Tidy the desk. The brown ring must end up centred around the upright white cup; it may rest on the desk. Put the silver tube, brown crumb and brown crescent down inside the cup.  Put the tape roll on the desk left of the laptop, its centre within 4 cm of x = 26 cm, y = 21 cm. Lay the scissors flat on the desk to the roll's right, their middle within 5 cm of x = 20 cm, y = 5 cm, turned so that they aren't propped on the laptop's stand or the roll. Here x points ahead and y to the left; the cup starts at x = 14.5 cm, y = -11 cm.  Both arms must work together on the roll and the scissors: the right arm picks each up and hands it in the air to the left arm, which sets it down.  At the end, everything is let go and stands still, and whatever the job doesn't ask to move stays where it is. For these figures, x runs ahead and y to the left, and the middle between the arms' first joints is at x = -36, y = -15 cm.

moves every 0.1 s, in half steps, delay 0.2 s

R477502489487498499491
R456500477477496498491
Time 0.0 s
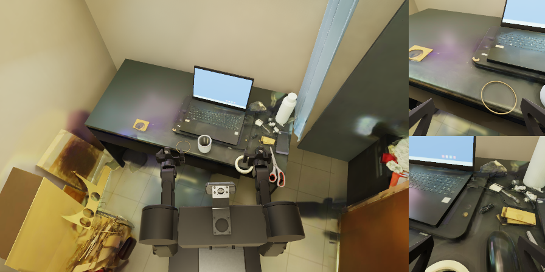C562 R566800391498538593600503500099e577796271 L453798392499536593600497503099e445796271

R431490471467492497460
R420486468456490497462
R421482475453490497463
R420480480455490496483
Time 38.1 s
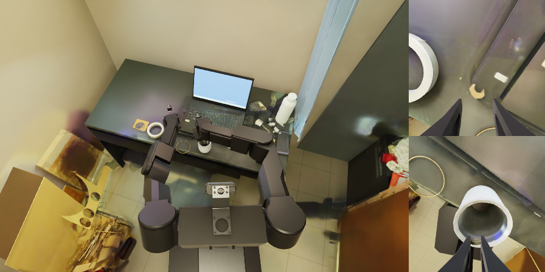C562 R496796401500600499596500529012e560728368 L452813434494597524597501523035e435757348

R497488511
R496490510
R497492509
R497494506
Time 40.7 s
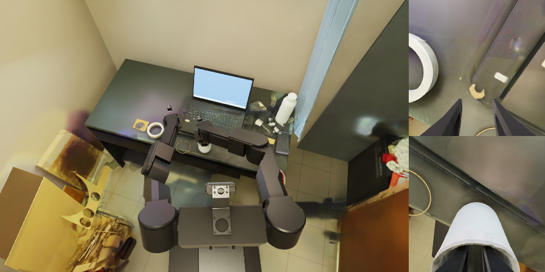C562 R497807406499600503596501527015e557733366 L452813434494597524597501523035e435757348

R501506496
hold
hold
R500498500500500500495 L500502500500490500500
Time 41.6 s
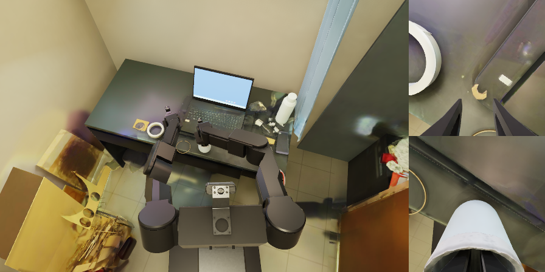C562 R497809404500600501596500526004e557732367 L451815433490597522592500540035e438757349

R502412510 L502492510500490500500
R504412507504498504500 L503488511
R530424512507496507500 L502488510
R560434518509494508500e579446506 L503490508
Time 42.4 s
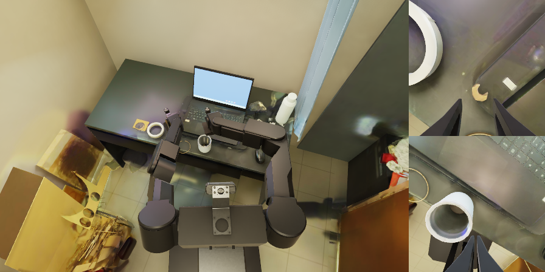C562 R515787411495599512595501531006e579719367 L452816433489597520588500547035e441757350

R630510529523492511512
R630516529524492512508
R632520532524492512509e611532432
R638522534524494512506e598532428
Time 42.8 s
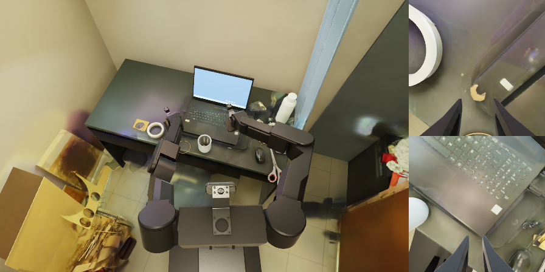C562 R541789420487595529592501538019e603720358 L452815433489597521588500547035e441757351

R637530536522498515500
R650532542524500509500
R654538547523502508500
R653548542520504508500
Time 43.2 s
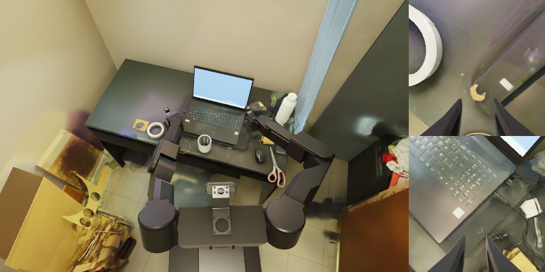C562 R564794426474585545588502548024e619725347 L452815433489597521588500547035e441757351

R640562539516506504500e509534479
R627568535511506503500e491540495
R586568523507508504500
R546564516503508500500
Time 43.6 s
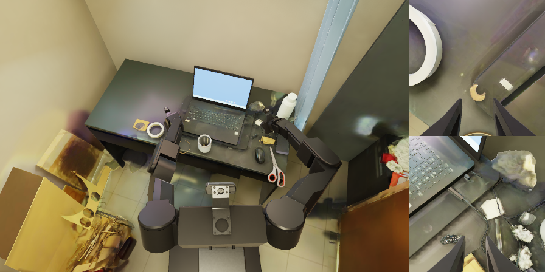C562 R588805432467577554586501551024e622729343 L452815433489597521588500547035e441757351

R510550507
R499544504
R507526501
R513512498
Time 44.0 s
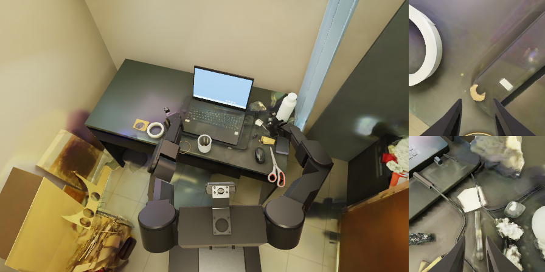C562 R592815435468576557587501549024e618734344 L452815433489597521588500547035e441757351

R508502500
R506502500
R506502500
R504500498
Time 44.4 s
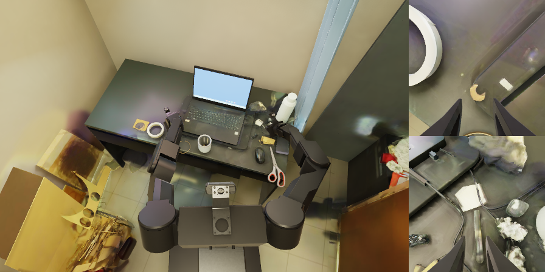C562 R593817435469576557588500548024e617736345 L452815433489597521588500547035e441757351

R501500499
hold
L499510501
L500520503
L500524497
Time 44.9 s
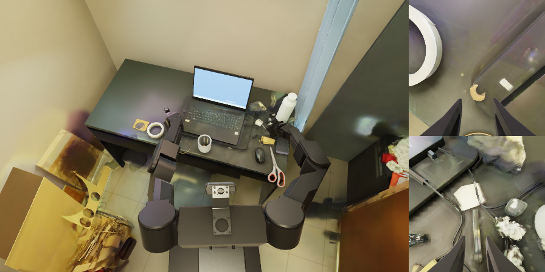C562 R593817435469576557588500548024e617736345 L452815434488597522588500547035e442757351

L498526493
L497522494
L500522494
L503514494
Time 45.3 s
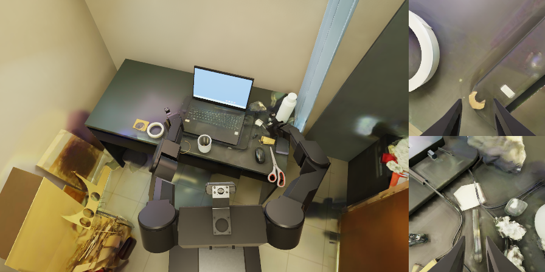C562 R593817435469576557588500548024e617736345 L451819434487597522588501547035e443756351

L503508494
L501508493499500499495
L501508493499500499495
L501508493497500497492
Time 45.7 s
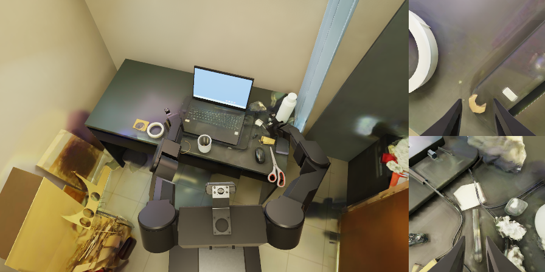C562 R593817435469576557588500548024e617736345 L451819435487597522588501547034e443756352

L500504497500500497492
L497504497500498500492
L497502497500498500492
L499502499500500500492
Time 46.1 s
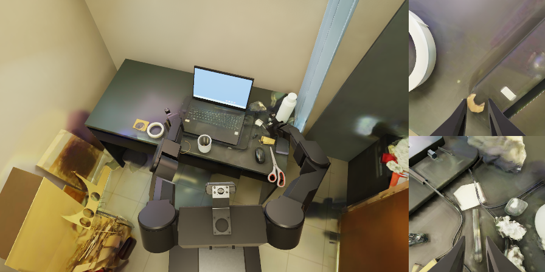C562 R593817435469576557588500548024e617736345 L452819435488597522588500547021e443756352

L500502500500500500493
L501502499500500500495
L499502499500500500495
L499502499500500500506
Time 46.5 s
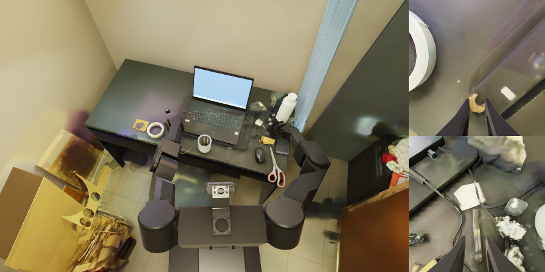C562 R593817435469576557588500548024e617736345 L452819435488597522588500547018e443756352

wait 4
L500502500500500500514
L501502499499500499507
hold
hold
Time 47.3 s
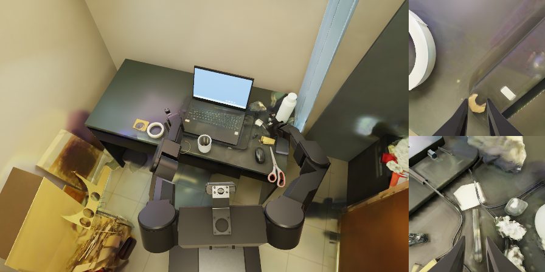C562 R593817435469576557588500548024e617736345 L452819434488597522588500547027e443756352

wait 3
L497504500
L499508499
L498508496
L497508497
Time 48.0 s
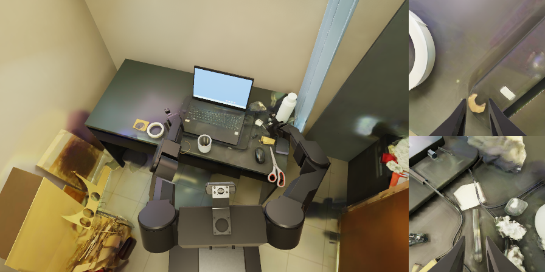C562 R593817435469576557588500548024e617736345 L452819435489597522588499547024e443756352

L496508496499500501495
L497508497499500501495
L496508496499498501492
L497508494499500501492
L498508496499500501493
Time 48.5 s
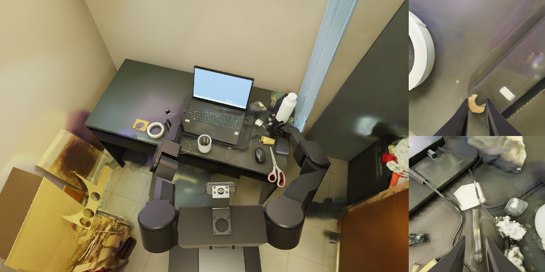C562 R593817435469576557588500548024e617736345 L452819435489597522588499548018e443756352

L498508496499500501494
L498508496499500501495
L498508496499500501495
L498508496499500501506
L498508496
L498508496
L498508496
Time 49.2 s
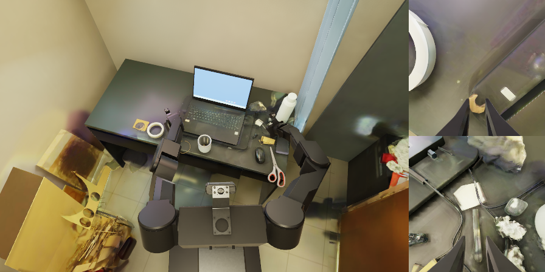C562 R593817435469576557588500548024e617736345 L452819435489597522588499548018e443756352

L498508496
L498508496
L498508496
L498508496
L498508496
L498508496
L498508496
L498508496
L498508496
L498502496
L498496496
L500484497
L503474500
L496462504
L490454507504502504500
L500438503502510504500
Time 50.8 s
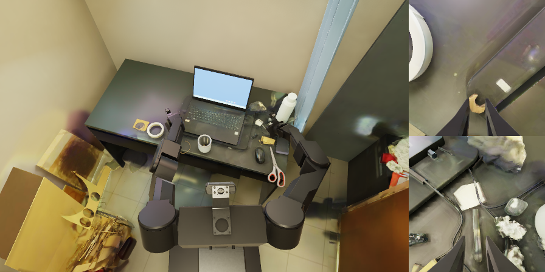C562 R593817435469576557588500548024e617736345 L453816433491598520588498548018e442756351

L511426497499518504500
L541410483502530504500
L566404468499540504500
L594412456497554503500
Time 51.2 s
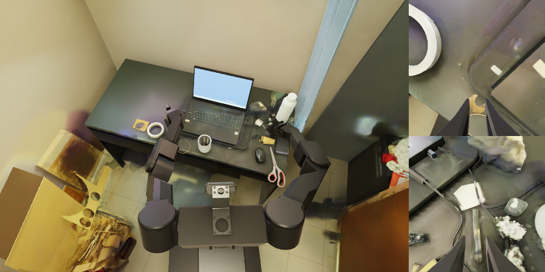C562 R593817435469576557588500548024e617736345 L456804430493598516592500540018e437754351

L605422450494560503500
L592426449495562511500
L596422456497562506500
L606452446496558504500
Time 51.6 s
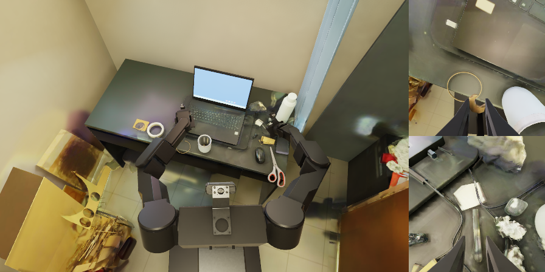C562 R593817435469576557588500548024e617736345 L476793418500600508600500504018e431745354

L606478438494550503500e532448530
L588512448494538503500
L567530464499530504500
L534534485500516503500
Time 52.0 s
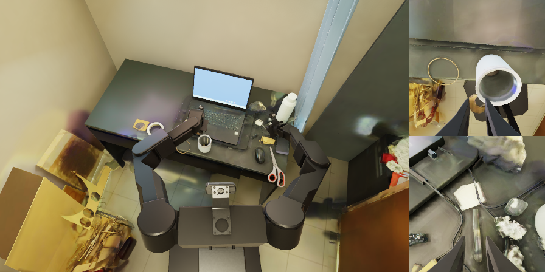C562 R593817435469576557588500548024e617736345 L494789407501600501596499472018e433733360

L508540494500508503500e513488507
L497532497e506484505
L487510502502502507500
L496486516
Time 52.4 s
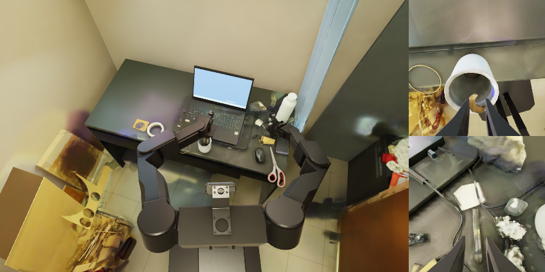C562 R593817435469576557588500548024e617736345 L500796404501600499593498464018e437733361

L497488511
L497490509
L496490510
L497492509
L499496504
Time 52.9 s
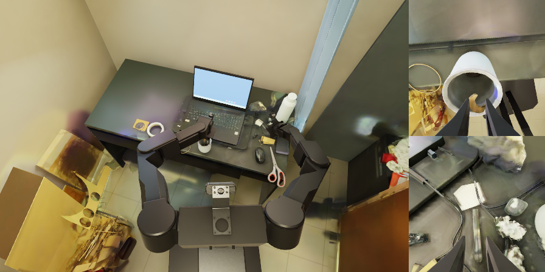C562 R593817435469576557588500548024e617736345 L499795405501600501593499464018e437733361

hold
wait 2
L496512499
L490524496
L489542495
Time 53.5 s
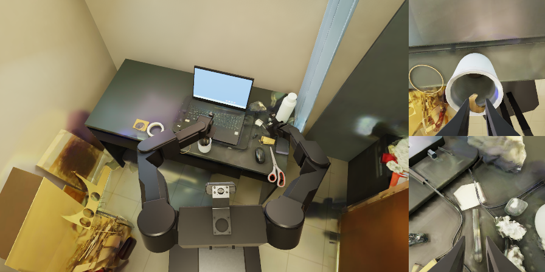C562 R593817435469576557588500548024e617736345 L499794406501600503593500464018e437732361

L489554495e507500501
L491562489494496503500e513500504
L488554489495500506500
L497534500
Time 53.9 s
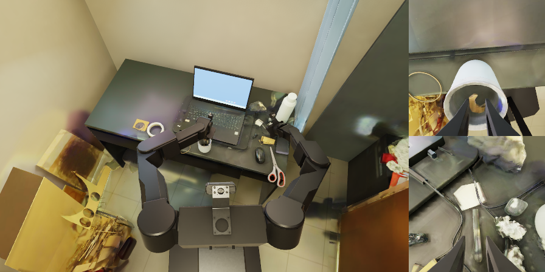C562 R593817435469576557588500548024e617736345 L498803405501600502593499464018e437733361

L501530496
L507530490
L507532487e516502504
L507526487496500502514e513500504
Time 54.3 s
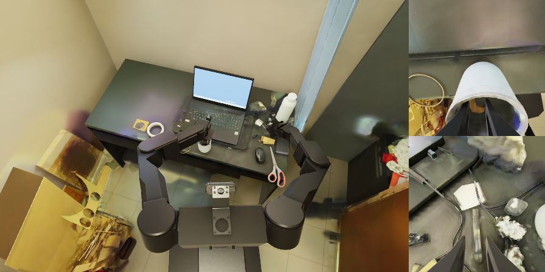C562 R593817435469576557588500548024e617736345 L497805407501600504594501465018e438733361

L501516490
L507506496
L508504494499500499496
L508504494
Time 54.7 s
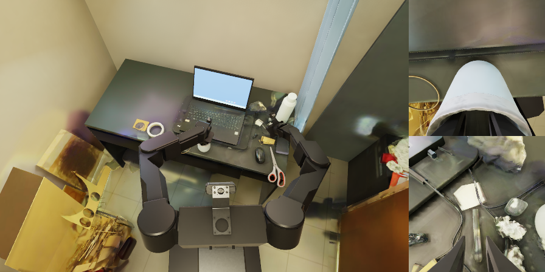C562 R593817435469576557588500548024e617736345 L497809406500600502593501464023e439734362

L507504493
L507504496
L506502497
L504500498
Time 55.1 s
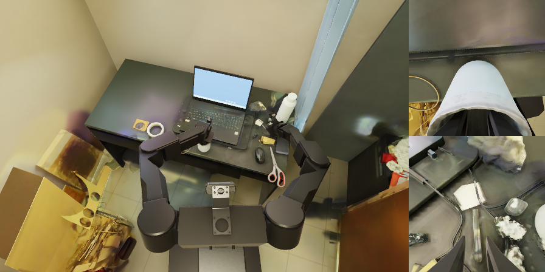C562 R593817435469576557588500548024e617736345 L497809406500600502593501464020e439734362

hold
hold
R501510501500502500500 L500500500500500500495
R503520503500506500500 L500498500500500500495
R501526501 L500488500500500500491
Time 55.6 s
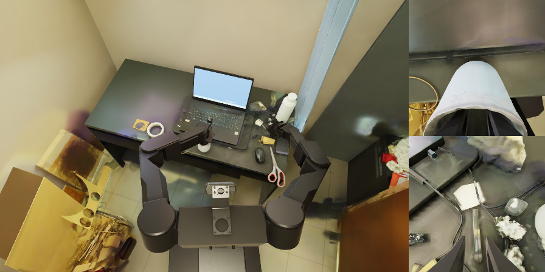C562 R593817435469576557588500548024e616736345 L497808406501600502593500464018e440734362

R493528499 L500476500500500500493
R490522502 L500456497500500500495
R493518502 L501432501e486446512
R496518502 L499420504506504497500e479436510
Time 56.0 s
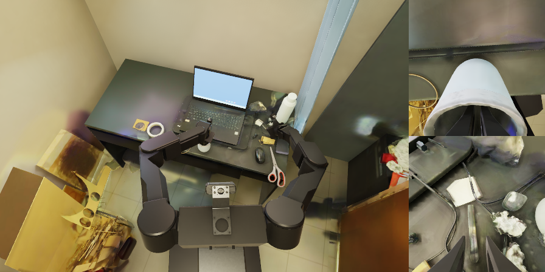C562 R594821435470576558589500545024e615738346 L498806405500600501594501465004e439731362

R494518500 L483422509510504501500
R493514499 L455448501518502495515
R493510499 L433466498529502489515
R493508499500500500495 L407484497542500485540
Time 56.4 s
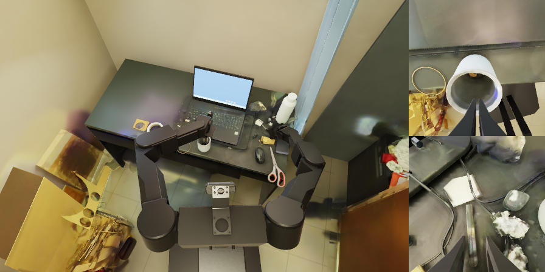C562 R595823435470576558589500545024e613739346 L497792407503600508593500464008e432724361

R492506500500500500495 L405502493549502480540
R489508497499498499490 L414530477548504479540
R489504500500498500490 L422538478548502479540
R489504500500498500492 L433552483549502480539
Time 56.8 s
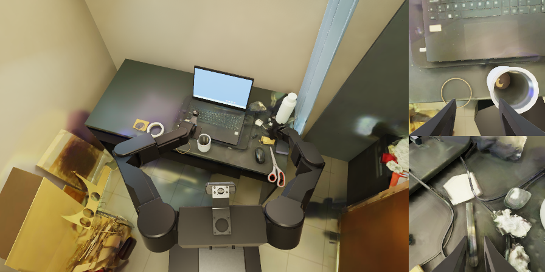C562 R595823435470576558589500545017e613739347 L479790411516588544594501465061e412728350

R494502500500500500495 L439564486549500480524
L456588486543500480508
L464602488539498485500
L467600497525494494500e511576456
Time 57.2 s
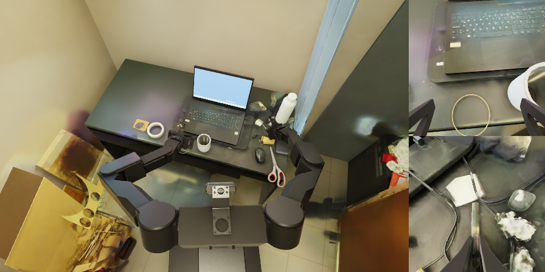C562 R594823435470576558589500545009e613739347 L471799410531560574593499462099e400741335

L479590496513496498500e519562471
L497560500506498497500
L494550500
L492524503
